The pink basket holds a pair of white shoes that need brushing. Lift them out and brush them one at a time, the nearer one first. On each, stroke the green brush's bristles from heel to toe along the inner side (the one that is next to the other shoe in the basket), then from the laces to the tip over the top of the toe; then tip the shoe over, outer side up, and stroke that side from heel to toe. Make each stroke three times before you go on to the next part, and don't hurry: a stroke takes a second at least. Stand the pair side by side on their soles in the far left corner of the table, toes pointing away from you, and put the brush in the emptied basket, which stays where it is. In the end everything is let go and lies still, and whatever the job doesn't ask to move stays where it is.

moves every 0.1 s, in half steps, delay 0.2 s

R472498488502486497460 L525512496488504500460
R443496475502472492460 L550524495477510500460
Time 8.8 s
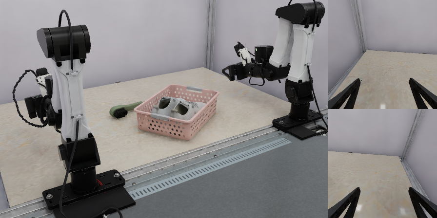C524 R575614615447518583583491555096 L401611516446512583583491555097

R440494476503470490470 L555526493477510500460
R423490469504462489494 L560526493471512502467
R419480468509460489500 L561538492464510502473
R427474473510464492500 L552540491464508502489
R424478467508460491500 L556528496466510503500
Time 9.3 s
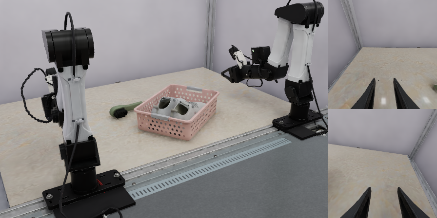C524 R567617610438524575575488566052 L410613516452520585587495550030

R422484463505458487500 L554520499465510505500
R432482469504464489500 L545510503472508504500
R425480465503462488500 L550492509476510505500
R422480463503460488500 L556488507478510506500
R429480467502464489500 L554490506481510505500
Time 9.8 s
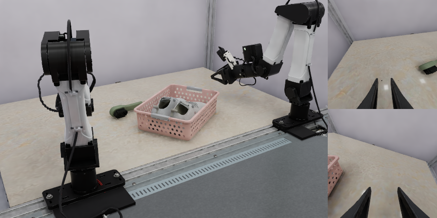C524 R554618604425529559557483581052 L422617515460534585591503541025

R424484464501460487500 L560484505482512503500
R425494462497460485500 L560484505480510502500
R433492468498466487500 L550482506484508500500
R428498464496462484500 L559478507485510498500
R426510461492460479500 L559482502482510499500
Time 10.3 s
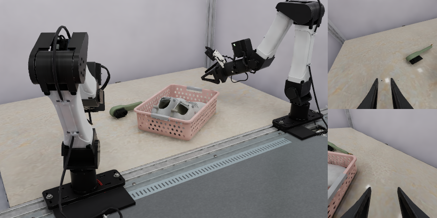C524 R541616598416536541537480591052 L436616515469544584595510530025

R438510468492464482500 L550482502487508499500
R434498463496462484500 L561484503484510500500
R434492459496460484500 L561492503478510501500
R435488461496462486500 L560492505480510502500
R425482458496458486500 L568492507478512501500
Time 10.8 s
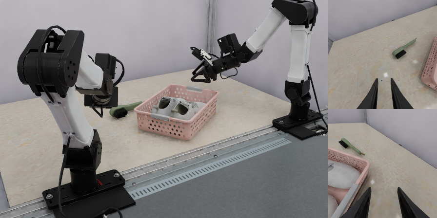C524 R528616594414546523516481597052 L448615515478553582598512519025

R427486455495456485500 L568492503478512501500
R437488458495460485500 L561488503481510500500
R434488454494458487500 L568484503483514501500
R437490449495456485500 L572488501481514500500
R443492455494460487500 L566488502483514501500
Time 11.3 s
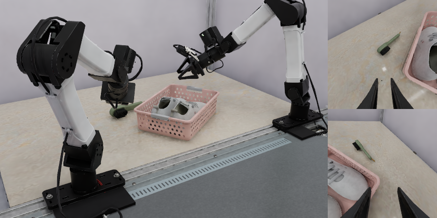C524 R513613589415552504493481598052 L463615516488564576599514505025

R441494451494458487500 L572490501481516500500
R444498446494458487500 L574492500479518499500
R450498452494460490500 L573492499480518498500
R447504443494458487500 L582494499479520497500
R448508439492454486500 L584498499476520497500
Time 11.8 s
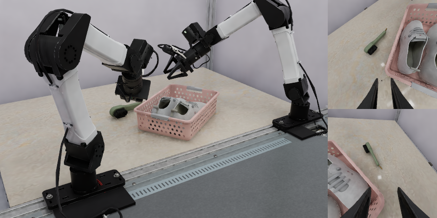C524 R500611583420558485470483594052 L476614516495572569599515491025

R454504447493460489500 L573498499479518499500
R452510444493458489500 L578498502479518499500
R456512444493460489500 L574500500479518499500
R455508450493464491500 L572496503482516499500
R463508453494468494500 L563496503485514498500
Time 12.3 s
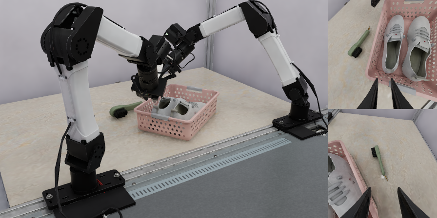C524 R488613577429563469450486585052 L490615517503580560597513478025

R474508457493474496500 L548496501488510500500
R475500464494478499500 L542494504491508499500
R478496471493480500500 L537492504494506499500
R481496473493482500500 L533492503494506499500
R486496473493484500500 L528492503495506497500
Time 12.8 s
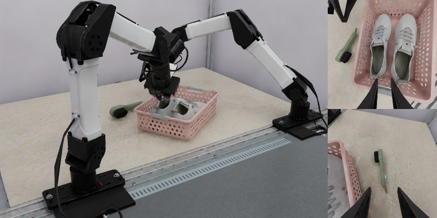C524 R478616572436565460438486577052 L500615518507584554594512469025

R488496472494486499500 L527490505495504497500
R488494472493488500500 L526490504497504498500
R486492473493488500500 L528490503497506498500
R489494475493488500500 L527490502497504498500
R494494478493490500500 L520490502
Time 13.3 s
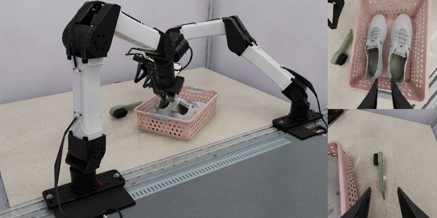C524 R474617571438565457434486574052 L504616518509585551594511467025

R502496478493490500500 L515490502
R505494480493492500500 L512490500
R504490481493492500500 L511490502
R502490480493492500500 L511488502
R502490480493494500500 L511490502
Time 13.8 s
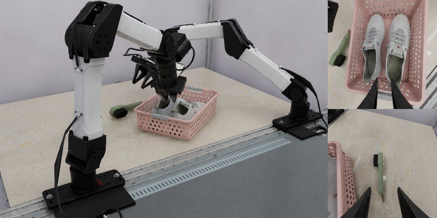C524 R473617570439565456433486572052 L506616518509586550593510465025

R500492484495494501500 L507496500
R503496488495496501500
R501498494
hold
hold
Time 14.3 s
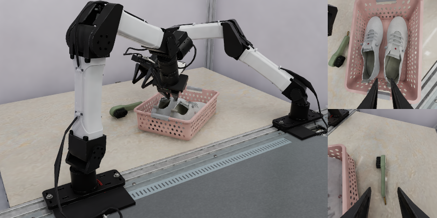C524 R473616568440564452430488571052 L507615519510586550593509465025

hold
hold
R498500508487508495500 L501486503500502500500
R494498510474516489500 L500474504
R492498514461522484500 L503482511503504499500
R492500514454526480500 L505498515504504498500
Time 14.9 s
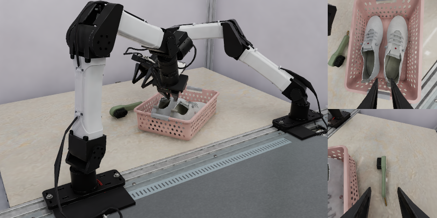C524 R473616568440563450430489571052 L507614519510586550593509465025

R489506519466522487500 L498522511
R484508523480516495500 L498532508501504503500
R485514514491510499500 L498534508
R482518508496508502500 L495536504
R485524503498506503500 L492534505
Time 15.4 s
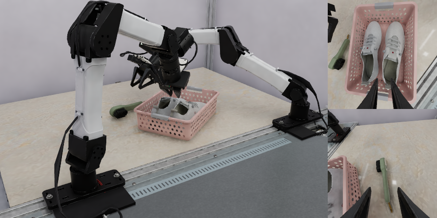C524 R470618568439558445438508578052 L509612520512585551593508464025

R485530498 L492532505
R483522497501504505500 L495532509
R480512498502504508500 L496536511502504501500
R480516495503504506500 L494542515
R480516491503502506500 L494546518
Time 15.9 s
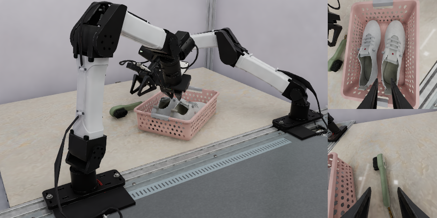C524 R470627569439558445440511579052 L510615522512585551593508463025

R477516491503502506500 L492548521
R480524491504504505500 L491552523
R483534493 L489552519
R488542493501504498500 L486546515
R488532497 L486540512501500503500
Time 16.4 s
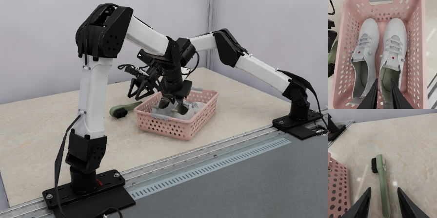C524 R467630566438556445439509579052 L511622524513585551592508462025

R487522502 L485528510
R491522504 L485528510
R493526500 L483528509
R494532499 L482532508498500503500
R495534497500504496500 L480534507
